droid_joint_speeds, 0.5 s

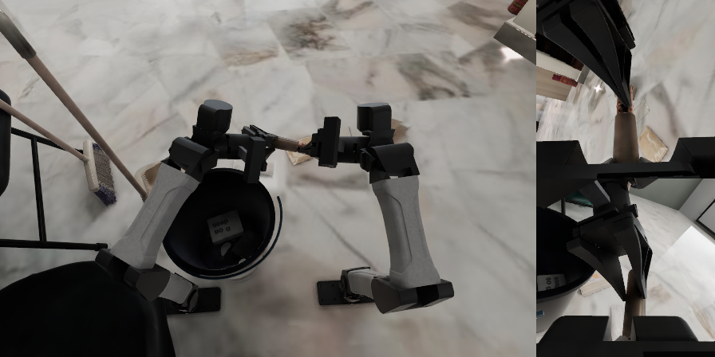R joints 5 76 96 -62 -55 -64, 293 -106 362, 34 86 -38, 89 -16 43, 0. L joints -30 89 103 -48 41 81, 329 -31 359, 21 -88 -42, -61 22 -76, 29. Camera -95 -13 951, 47 0 -88, -5 -100 -2

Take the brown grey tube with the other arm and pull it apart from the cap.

[0.04, 0.02, 0.18, -0.11, 0.03, 0.05, 0.45, 0.00, 0.00, 0.00, 0.00, 0.00, 0.00, 1.00]
